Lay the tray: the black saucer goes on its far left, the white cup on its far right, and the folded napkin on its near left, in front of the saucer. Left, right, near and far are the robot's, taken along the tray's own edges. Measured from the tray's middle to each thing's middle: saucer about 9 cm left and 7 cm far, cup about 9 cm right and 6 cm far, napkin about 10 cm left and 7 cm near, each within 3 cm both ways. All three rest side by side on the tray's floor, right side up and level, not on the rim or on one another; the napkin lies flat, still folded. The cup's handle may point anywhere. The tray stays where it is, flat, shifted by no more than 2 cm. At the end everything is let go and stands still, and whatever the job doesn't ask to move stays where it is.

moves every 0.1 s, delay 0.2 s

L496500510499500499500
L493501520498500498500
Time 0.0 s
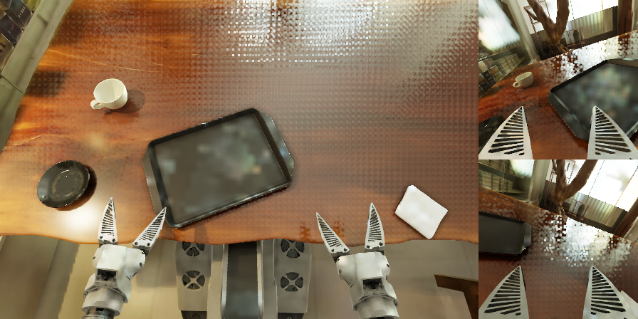C567 R559663284499538592595471513119e533621122 L427659287499536593595528490119e374596147

L487500536497499498487
L483499548496499497487e493537532
L479494559497499498484e489536546
L477492564497499497490
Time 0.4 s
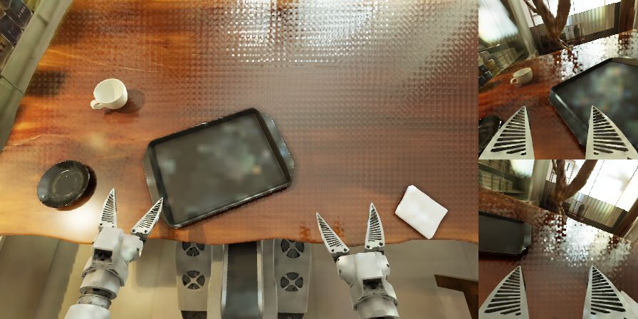C567 R559663284499538592595471513119e533621122 L425661293500541591596525489111e373601150

L475490568497499497483
L473489569497498497489
L474491569497498497484
L473490569497499497490
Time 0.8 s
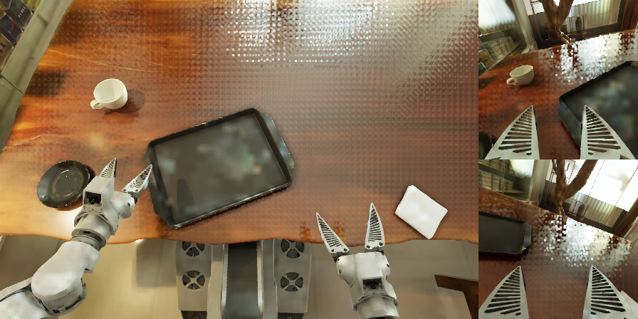C567 R559663284499538592595471513119e533621122 L417662316501548588598518489087e369612171

L474489565497499498486
L475486562498498498491
L476483559499498497487
L476479558499498497492
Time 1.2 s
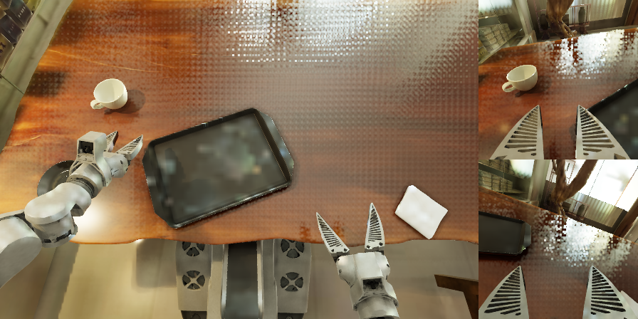C567 R559663284499538592595471513119e533621122 L408665343503557582599511489063e365607199

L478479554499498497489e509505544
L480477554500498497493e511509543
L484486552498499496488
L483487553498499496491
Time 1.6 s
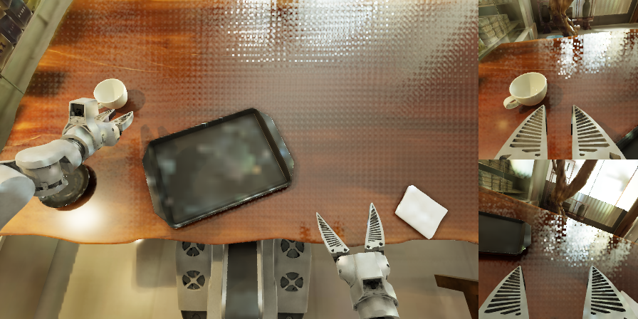C567 R559663284499538592595471513119e533621122 L400664363504561579599506491045e368603218

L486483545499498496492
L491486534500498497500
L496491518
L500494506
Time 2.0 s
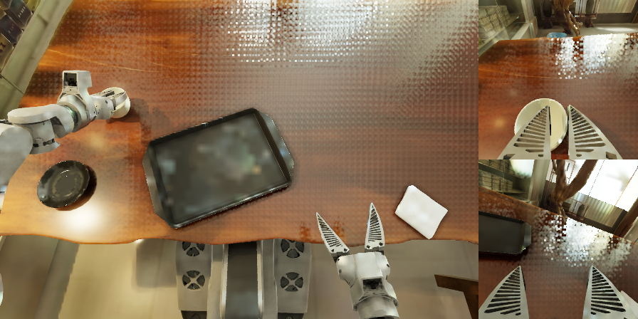C567 R559663284499538592595471513119e533621122 L394663379505564577600502492032e373603233

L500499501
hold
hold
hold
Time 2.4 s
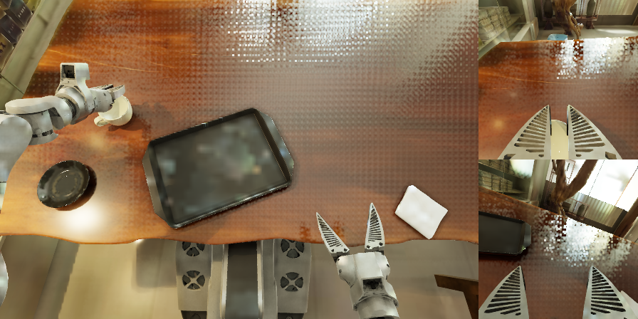C567 R559663284499538592595471513119e533621122 L394661384505564577600501493030e375602236

hold
L504501490
L508501481
L514502469
L517505460
L514508465
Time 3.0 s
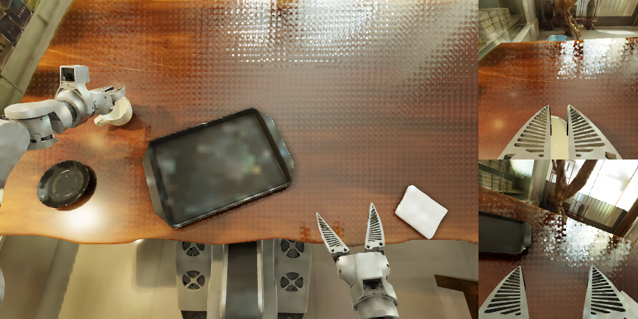C567 R559663284499538592595471513119e533621122 L395660381505563578600501493030e373603234

L511510473
L506504486
L503503495
hold
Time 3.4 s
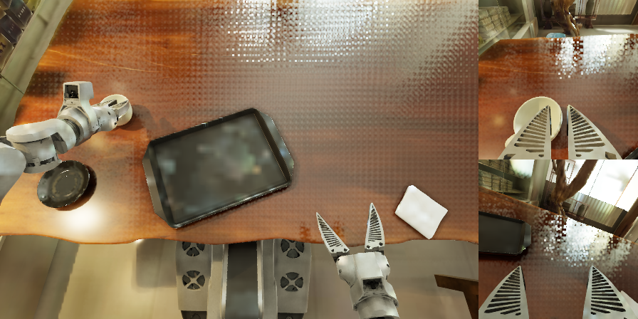C567 R559663284499538592595471513119e533621122 L400661368505564577600501493030e370605224

L501498500
L501498500
L501498500
L501498500
hold
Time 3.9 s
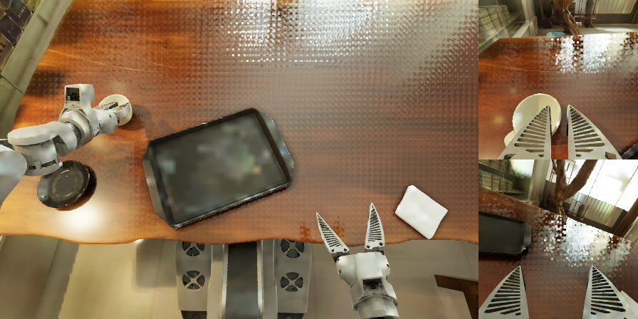C567 R559663284499538592595471513119e533621122 L400662367505564577600501493030e370605223

hold
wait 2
L500505503
L500511506
L500515507
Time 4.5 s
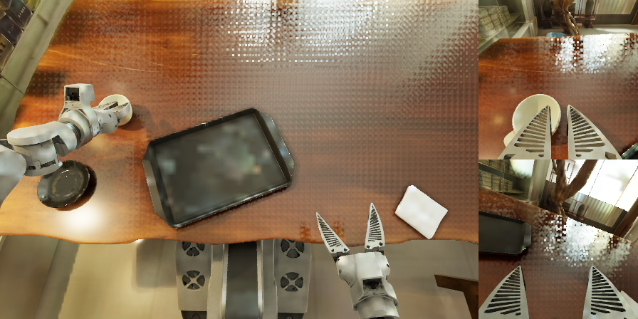C567 R559663284499538592595471513119e533621122 L401661367505564577600501493030e370605223

L500513508
L499511507
L499511507
L499513507
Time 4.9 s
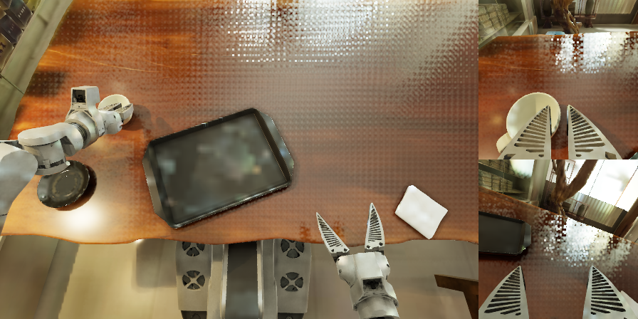C567 R559663284499538592595471513119e533621122 L401666369505564577600501493030e371607225

L500514507
L500512505
L500507503500500500494
L499505501500500500494
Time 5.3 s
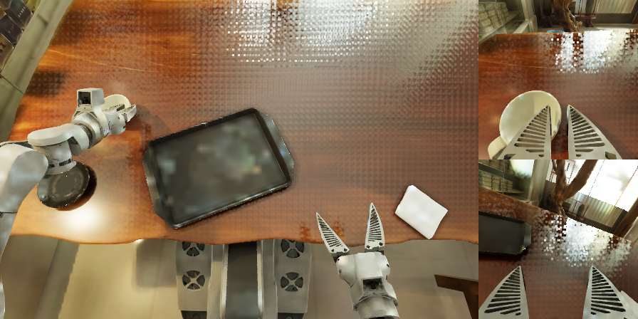C567 R559663284499538592595471513119e533621122 L401671371505564577600501493030e372609227

L498503501500500501474
L499503500499500501477
L499503500499501501491
L499503499499501500492
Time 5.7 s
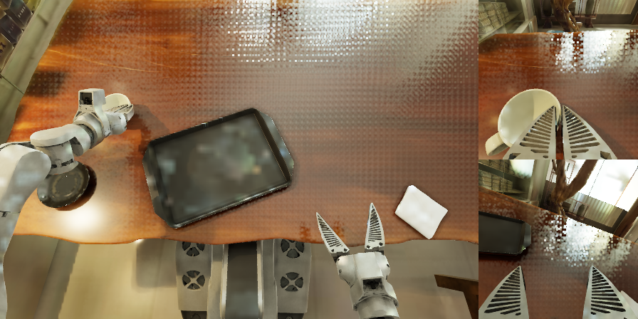C567 R559663284499538592595471513119e533621122 L401672372505563577600500493010e372609227

L498503499500500500492
L499497499
L501492498
L503486499
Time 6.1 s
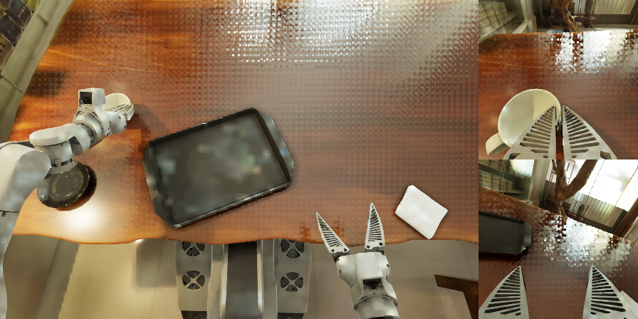C567 R559663284499538592595471513119e533621122 L401672373506563577600500492009e372609227

L504481501
L503482502
L505483501
L507483501
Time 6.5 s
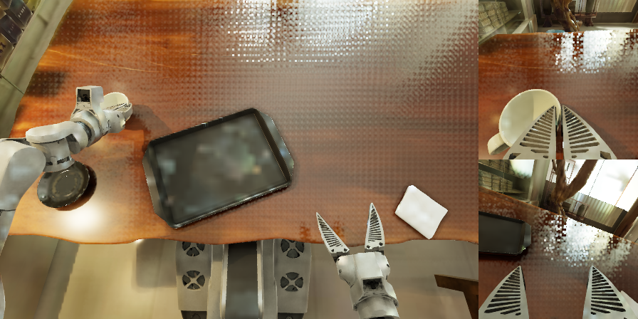C567 R559663284499538592595471513119e533621122 L401669371505564576600501493009e372608227

L509481501
L510481501
L510481501
L508484501
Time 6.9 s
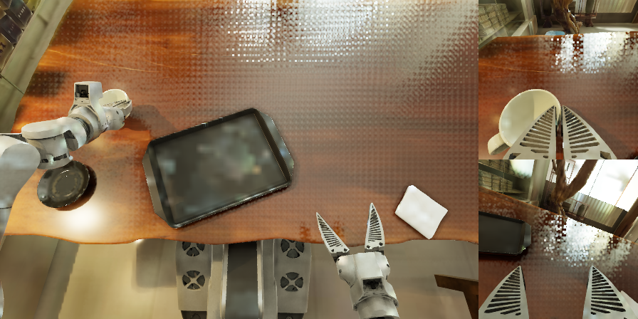C567 R559663284499538592595471513119e533621122 L403664371505564576600501493009e372607228

L506489501
L504493502
L503495502
L502495501
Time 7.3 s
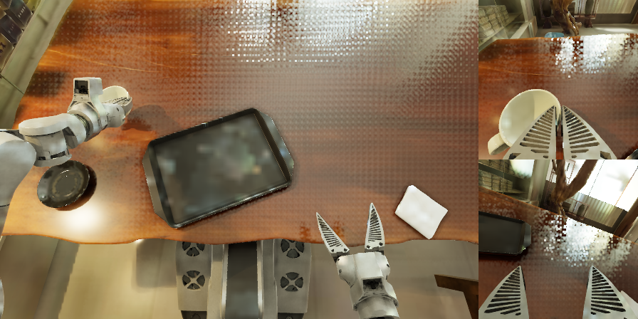C567 R559663284499538592595471513119e533621122 L405660371505564577600501493009e372607228

L502496501
L502496501
L501497501
L501497501
L501498501
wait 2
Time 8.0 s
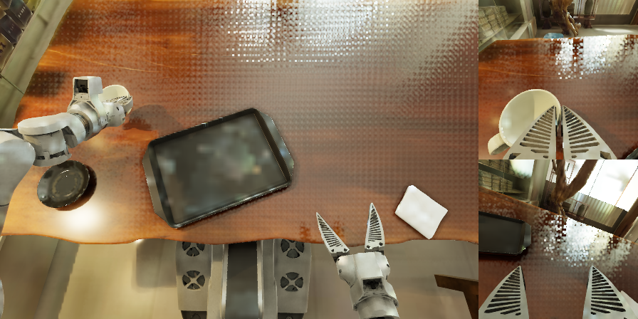C567 R559663284499538592595471513119e533621122 L405660371506564577600501492009e372607229

hold
L510499497500502500492
L520499495500503500492
L535501490499506501492
L547503486499508501492
L558503483499510500492
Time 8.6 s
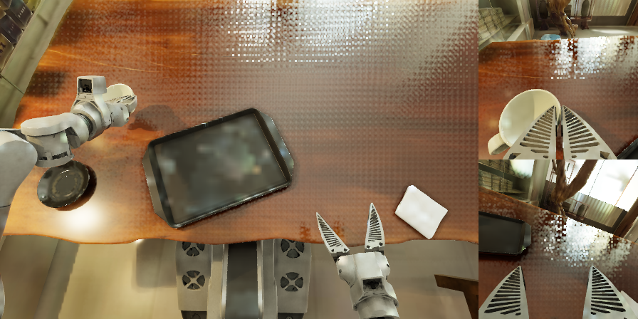C567 R559663284499538592595471513119e533621122 L409658370507563577600500490009e372607229

L562504481499511500492
L565505480499512500492e505504507
L564502481500512500492e506503510
L562498483501511500492
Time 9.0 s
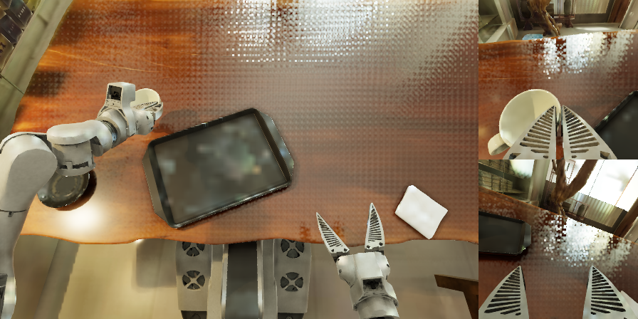C567 R559663284499538592595471513119e533621122 L434659363519564574597500475009e374610231

L563498483500511500492
L566501481500512501492
L565499483500511501492
L564498483500511500492e515500522
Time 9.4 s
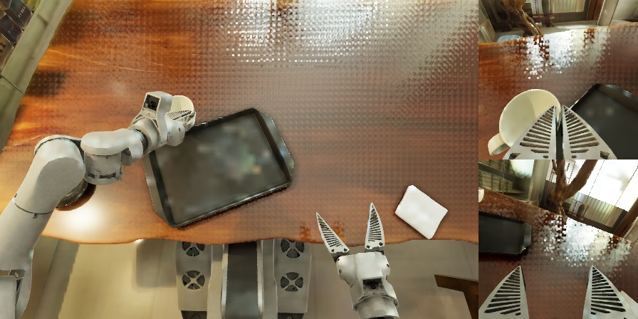C567 R559663284499538592595471513119e533621122 L457659356529564571592500462009e377612235

L565497483501512500492e516497523
L560496486502511500492
L559497487501510500492
L542512490500507500492
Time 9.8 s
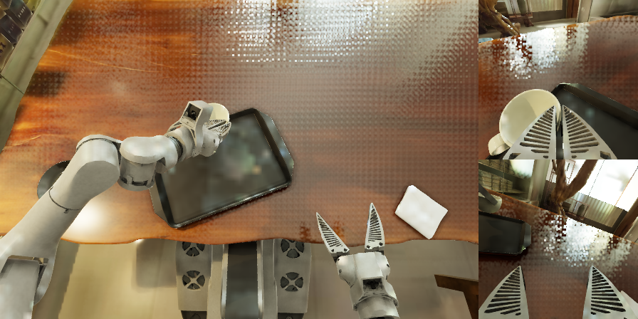C567 R559663284499538592595471513119e533621122 L486660346542564564584500445009e385614244

L523524496501504500492
L508528499e500503499
L502525498e498500498
L495515503
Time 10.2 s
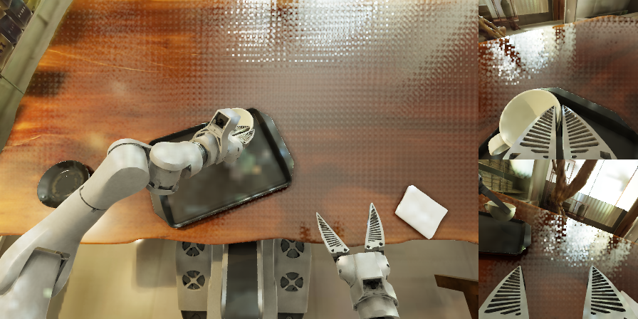C567 R559663284499538592595471513119e533621122 L500663343547563561579501438009e391617249

L496512503
L497510501
L497507501
L498505501
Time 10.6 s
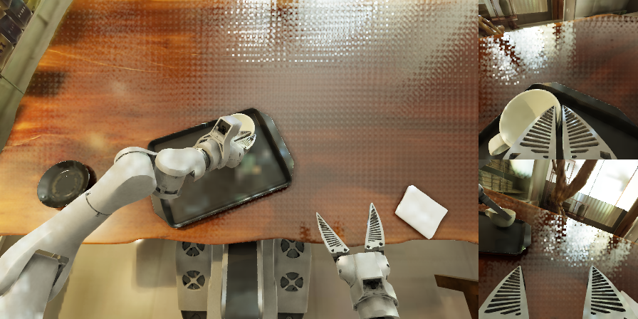C567 R559663284499538592595471513119e533621122 L501669342548563561578500438009e390617248

L498504500
L498504501
L498504501
L498503501
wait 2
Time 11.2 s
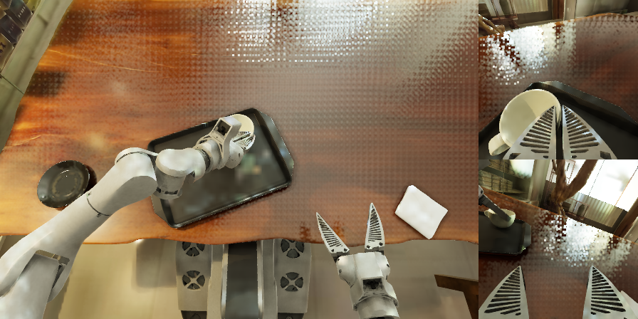C567 R559663284499538592595471513119e533621122 L501670343548563561578501438009e390617248

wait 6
L500501499499500500520
L500501499499500500520
L500500499500500500517
L502499499
L502499499
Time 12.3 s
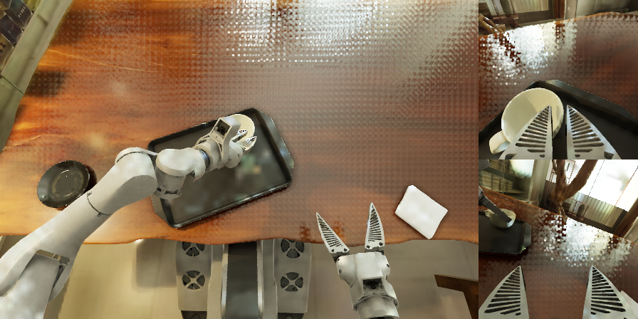C567 R559663284499538592595471513119e533621122 L500671343547564561579501438026e390618248

hold
hold
L499490498
L497483496
L494475495
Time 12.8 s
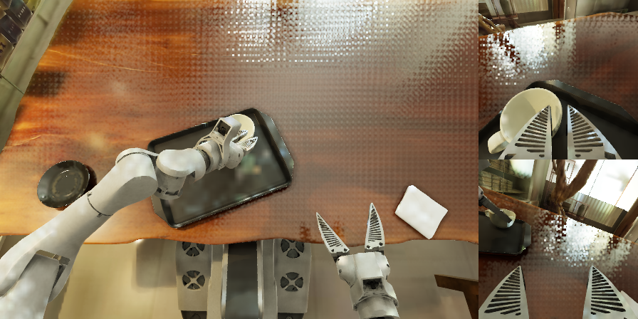C567 R559663284499538592595471513119e533621122 L501671342548564561579500438028e390617248

L493472494
L480475489500494496500
L466481484500488492500
L457498478498484489500
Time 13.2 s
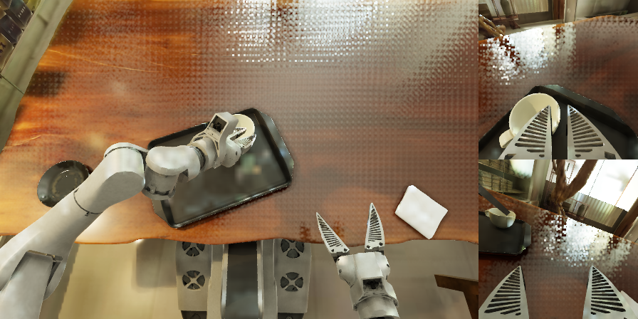C567 R559663284499538592595471513119e533621122 L498661340548563562580499439028e387615245

L454509476497483487500
L455516476497483487500
L458519474497484488500
L463518474496485489500
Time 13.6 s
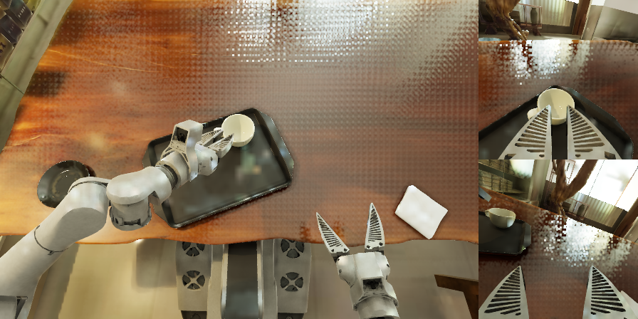C567 R559663284499538592595471513119e533621122 L481655335543555572590484459028e375616227

L464518476496485489500
L466517477496486489500
L467517476497487489500e495498452
L464516476497485488500
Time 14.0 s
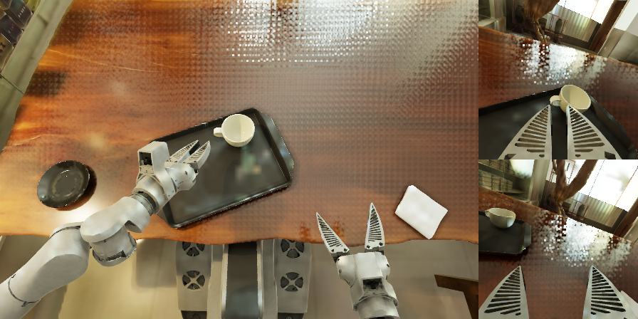C567 R559663284499538592595471513119e533621122 L465657328535550580593468480028e369615205

L461517475497484487500
L455515473497481485500
L448514471497479483500
L445513471497477482500
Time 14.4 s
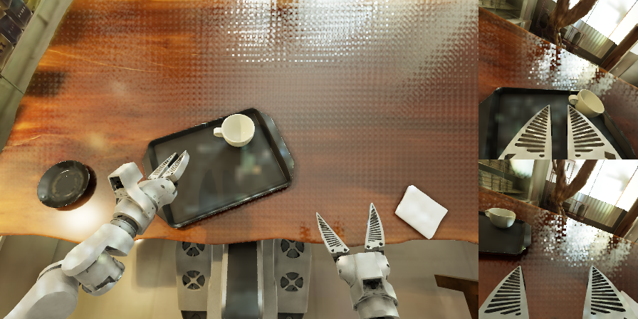C567 R559663284499538592595471513119e533621122 L449660321525546585588452500028e369616184

L442514471497476482500
L441510472498476482500
L441509472498476482500
L442509472498476482496
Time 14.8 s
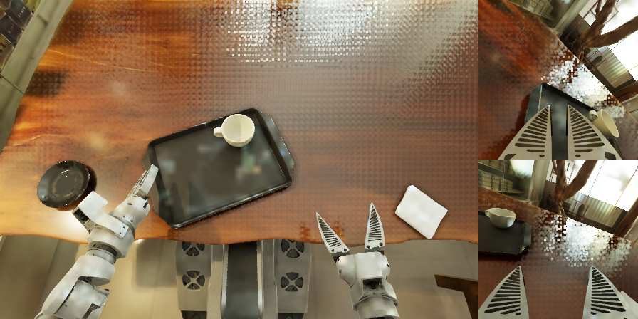C567 R559663284499538592595471513119e533621122 L426664311508545589569433527028e377621160

L441508473498477482500
L441507474499477482500
L441507474499476482500
L442506474499476483500
